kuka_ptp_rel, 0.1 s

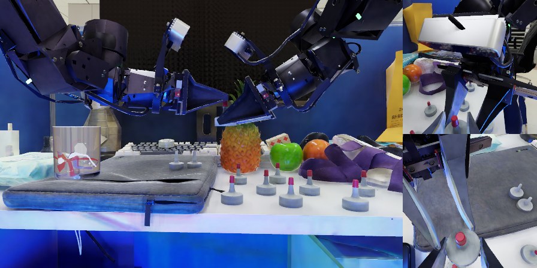R joints 16 109 73 -9 -47 -37, 428 -57 123, 27 82 -50, 95 -32 -1, 32. L joints -25 121 72 41 55 9, 425 -44 158, 17 -98 -7, -98 -17 0, 22. Camera -25 -14 116, 100 -1 -3, -1 -100 0

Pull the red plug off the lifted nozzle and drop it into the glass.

R: PTP_REL {A1 0.03, A2 -0.04, A3 0.08, A4 -0.10, A5 0.02, A6 0.03}
R: GRIP(0.0)
L: PTP_REL {A1 -0.10, A2 0.07, A3 0.04, A4 0.04, A5 -0.09, A6 -0.02}
L: GRIP(21.6)
